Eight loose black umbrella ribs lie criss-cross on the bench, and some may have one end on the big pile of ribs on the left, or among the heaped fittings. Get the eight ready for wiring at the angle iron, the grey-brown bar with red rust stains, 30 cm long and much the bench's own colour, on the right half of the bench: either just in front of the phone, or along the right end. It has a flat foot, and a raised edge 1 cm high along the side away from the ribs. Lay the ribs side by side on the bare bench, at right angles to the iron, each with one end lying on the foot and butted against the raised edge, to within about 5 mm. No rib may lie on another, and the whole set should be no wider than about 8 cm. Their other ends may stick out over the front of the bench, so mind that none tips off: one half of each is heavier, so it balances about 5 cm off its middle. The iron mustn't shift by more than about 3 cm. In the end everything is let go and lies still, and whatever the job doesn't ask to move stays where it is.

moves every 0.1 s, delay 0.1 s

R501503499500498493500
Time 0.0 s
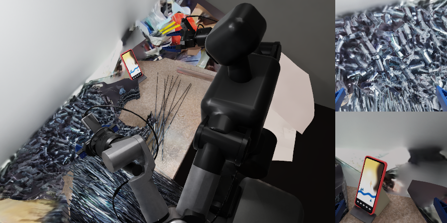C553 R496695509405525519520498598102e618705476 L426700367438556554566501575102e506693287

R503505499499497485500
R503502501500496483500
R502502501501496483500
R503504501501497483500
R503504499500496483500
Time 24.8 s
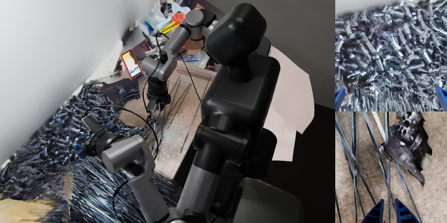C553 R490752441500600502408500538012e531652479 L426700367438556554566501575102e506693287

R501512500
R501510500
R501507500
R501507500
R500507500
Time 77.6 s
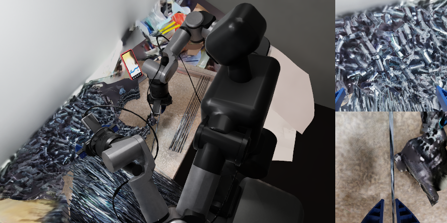C553 R490753439501600500401501516012e531655479 L426700367438556554566501575102e506693287

R498499499
hold
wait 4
R500506499
R500511499
R501513500
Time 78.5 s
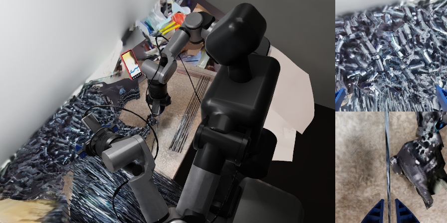C553 R489754438500600500401500515012e530655478 L426700367438556554566501575102e506693287

R501511501
R501508501
R501507501
R500508500
R500508500
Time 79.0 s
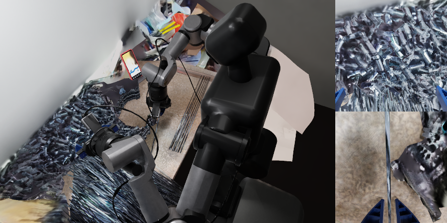C553 R489758438501600500401501515012e530658478 L426700367438556554566501575102e506693287

R501508501
R501506501
R501503500500500500488
R500502500500500501488
hold
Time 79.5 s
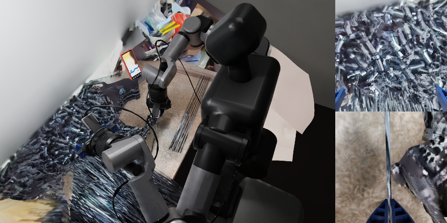C553 R489760438500600500401500515004e529659478 L426700367438556554566501575102e506693287

hold
hold
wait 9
R503494500
R505487499
R507477498
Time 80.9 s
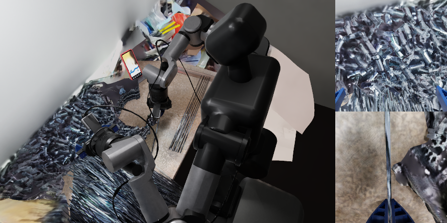C553 R490759438500600500401500516004e530658478 L426700367438556554566501575102e506693287

R508471496
R504481497
R500493499
hold
hold
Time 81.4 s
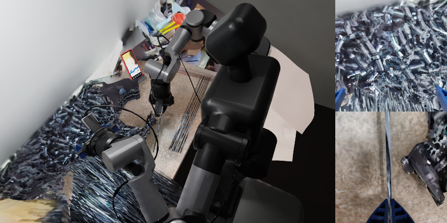C553 R493751437500600500401500515004e532653480 L426700367438556554566501575102e506693287

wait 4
R514497502500504500497
R529495504500508500497
R529496504499506499497
R530498501499506499497
R534500500500508500497
R538501499499508500497
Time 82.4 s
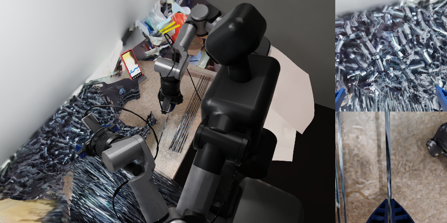C553 R505749438500600500404500529004e537650486 L426700367438556554566501575102e506693287

R532508501499505499497
R524514503500503499497
R519515503
R516512503499501499497
R511511503
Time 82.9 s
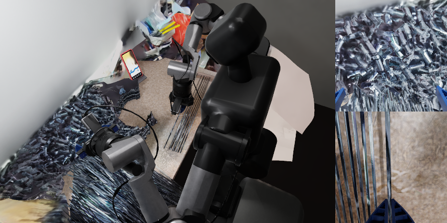C553 R518754439499600500407499536004e541652490 L426700367438556554566501575102e506693287

R506510503
R505509503
R504508503
R503507502
R503506503
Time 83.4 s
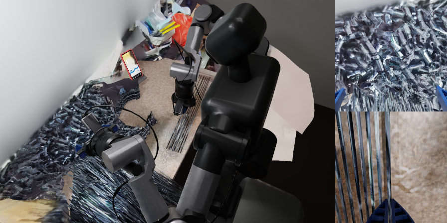C553 R520758441500600499407500536004e543654492 L426700367438556554566501575102e506693287

R503505504
R503504505
R503503503e505507504
R502502501e503507503
R502501499
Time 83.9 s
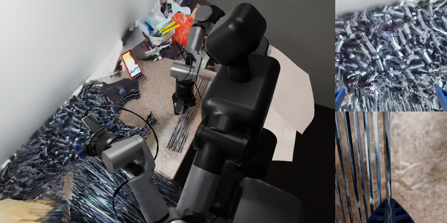C553 R521759443500600499407500537004e544655493 L426700367438556554566501575102e506693287

hold
hold
R501501500500500500514
R500501500500500500509
R500500500500500500505
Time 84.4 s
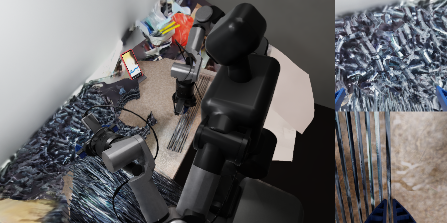C553 R521759443500600499407500537010e545656493 L426700367438556554566501575102e506693287

hold
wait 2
R501487501501501499500
R501474502501502499500
R502469516502504500500
R509470530504506499500
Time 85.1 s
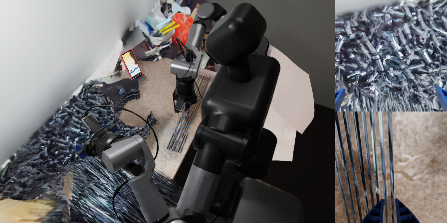C553 R523753444502600500408502539013e547652494 L426700367438556554566501575102e506693287

R511478535504506499540
R510485533503505499540
R511490530503505499540
R511490530503505499540
R513490531503505498540
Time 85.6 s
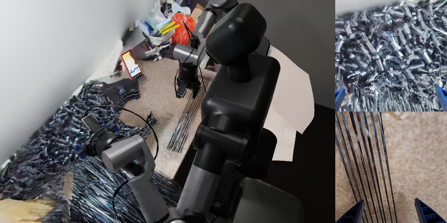C553 R528744461505600506412501548067e560644500 L426700367438556554566501575102e506693287

R511490531503505499527
R512490531503505499511
R513490532503505498500
R512490530503505498500
R510490530504505499500
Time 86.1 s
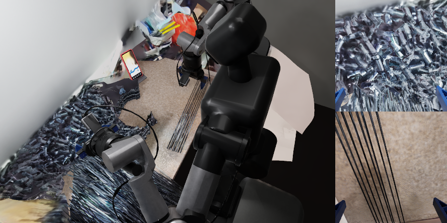C553 R535739476509599510417502555101e573639504 L426700367438556554566501575102e506693287

R510491529503505499500
R509492525502505499500
R507494520502504500500
R505495516502502500500
R504496513502502499500
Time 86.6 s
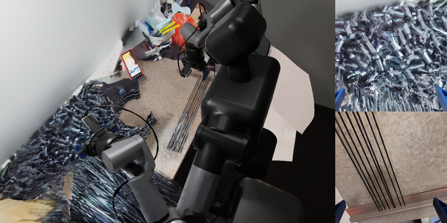C553 R540735489511598514421501561101e582637504 L426700367438556554566501575102e506693287

R503497511
R503497509
R503497508501502500500
R502498507
R501498506
